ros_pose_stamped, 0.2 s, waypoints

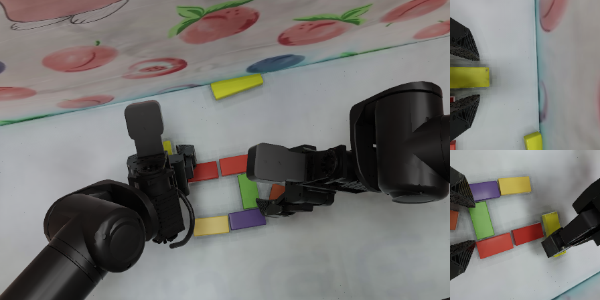R 291 -41 52, 13 43 -89, 96 -29 0, 47. L 382 112 29, 46 -1 -89, -2 -100 0, 49. Camera 177 45 1011, 19 -4 -98, -20 -98 0
right_pose: {position: {x: 0.2912, y: -0.0415, z: 0.0520}, orientation: {x: -0.780, y: -0.582, z: -0.186, w: 0.136}}
right_gripper: {position: 0.0469}
left_pose: {position: {x: 0.3825, y: 0.1117, z: 0.0288}, orientation: {x: 0.972, y: -0.010, z: 0.234, w: 0.004}}
left_gripper: {position: 0.0490}

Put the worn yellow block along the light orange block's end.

right_pose: {position: {x: 0.2909, y: -0.0413, z: 0.0520}, orientation: {x: -0.777, y: -0.585, z: -0.186, w: 0.137}}
right_gripper: {position: 0.0483}
left_pose: {position: {x: 0.3823, y: 0.1123, z: 0.0180}, orientation: {x: 0.972, y: -0.011, z: 0.234, w: 0.003}}
left_gripper: {position: 0.0496}
